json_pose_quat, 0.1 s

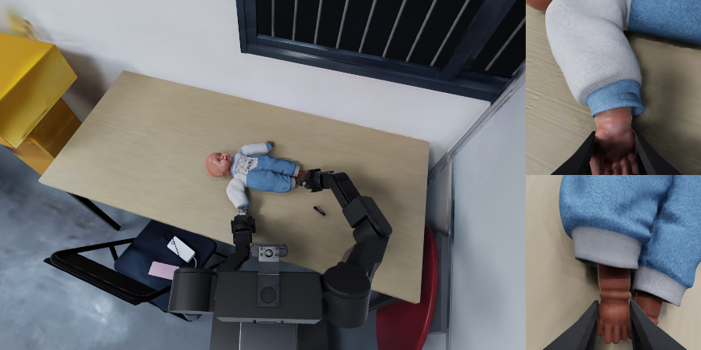R 573 -155 42, 36 60 -72, 84 13 52, 26. L 402 117 26, 82 6 -57, 7 -100 -1, 31. Camera -131 -4 1321, 50 3 -87, 2 -100 -2
{"right": {"position": [0.573, -0.155, 0.042], "rotation": [0.034, -0.545, -0.749, -0.374], "gripper": 0.026}, "left": {"position": [0.402, 0.117, 0.026], "rotation": [0.020, -0.884, -0.028, -0.466], "gripper": 0.031}}

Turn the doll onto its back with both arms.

{"right": {"position": [0.571, -0.164, 0.035], "rotation": [0.040, -0.544, -0.754, -0.365], "gripper": 0.021}, "left": {"position": [0.394, 0.105, 0.024], "rotation": [0.017, -0.888, -0.029, -0.460], "gripper": 0.026}}
